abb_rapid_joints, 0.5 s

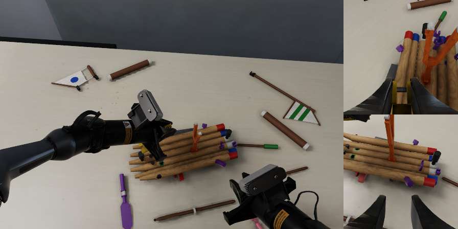R joints 33 54 -10 -61 -7 59, 213 -163 149, 71 44 -56, 53 -85 0, 26. L joints -32 96 -51 78 -27 -60, 344 14 132, 45 -70 -56, -85 -53 -3, 17. Camera -8 -31 734, 55 6 -83, 10 -99 0
T_ROB_R: MoveAbsJ [33.4,54.0,-9.8,-61.1,-7.0,59.4], vmax, fine, tool0;
T_ROB_R: g_MoveTo 26.2;
T_ROB_L: MoveAbsJ [-32.2,95.7,-50.8,78.2,-27.5,-59.7], vmax, fine, tool0;
T_ROB_L: g_MoveTo 17.5;

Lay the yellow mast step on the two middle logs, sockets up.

T_ROB_R: g_MoveTo 27.3;
T_ROB_L: MoveAbsJ [-38.7,110.1,-56.3,75.2,-29.5,-51.6], vmax, fine, tool0;
T_ROB_L: g_MoveTo 0.0;
